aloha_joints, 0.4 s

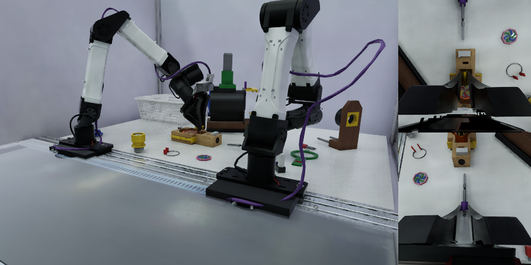R joints -9 100 43 -34 -65 -93, 262 -202 32, 12 89 -43, 99 -13 1, 18. L joints -34 103 63 -21 40 53, 279 14 68, -4 -74 -68, -99 11 -5, 17. Camera -598 -497 284, 83 50 -23, 51 -86 0
[-0.599, 1.800, 1.099, -0.372, 0.692, 0.931, 0.19, -0.157, 1.754, 0.742, -0.593, -1.139, -1.625, 0.20]

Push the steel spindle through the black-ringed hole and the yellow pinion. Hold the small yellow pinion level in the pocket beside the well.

[-0.599, 1.800, 1.099, -0.372, 0.692, 0.931, 0.00, -0.127, 1.740, 0.656, -0.444, -1.238, -1.518, 0.00]
